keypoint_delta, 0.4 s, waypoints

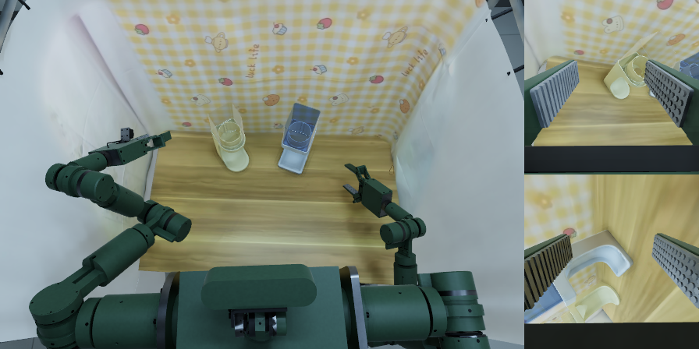R 308 1166 433, -37 62 69, 5 76 -65, 77. L -307 882 449, 29 72 63, 94 -33 -5, 66. Camera 1302, 0 94 35, 100 0 0

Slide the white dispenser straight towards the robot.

R485503545503527491464497465 L527515507517511462529492506
